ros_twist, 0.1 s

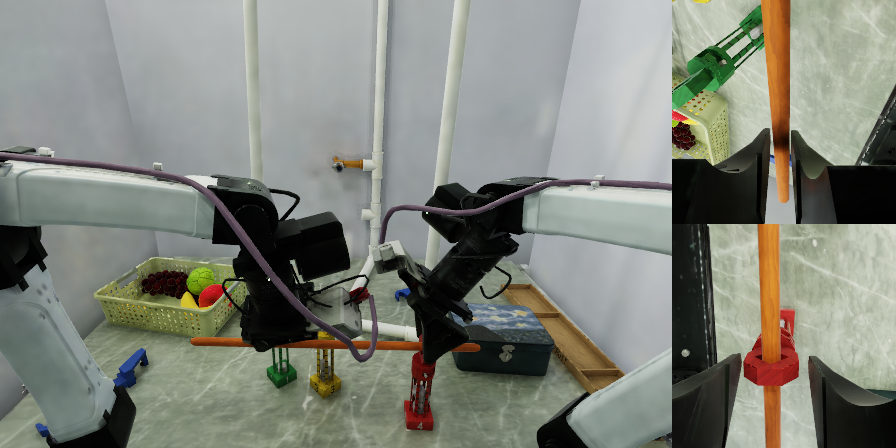R 147 -132 157, -1 56 -83, 100 3 1, 47. L 134 108 163, 41 -6 -91, -91 -2 -41, 12. Camera -321 -11 520, 94 3 -35, 3 -100 0

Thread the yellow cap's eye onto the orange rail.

right_twist: {linear: {x: 0.002, y: -0.057, z: 0.000}, angular: {x: 0.00, y: 0.00, z: 0.00}}
right_gripper: {position: 0.047}
left_twist: {linear: {x: 0.000, y: 0.000, z: 0.000}, angular: {x: 0.00, y: 0.00, z: 0.00}}
left_gripper: {position: 0.000}
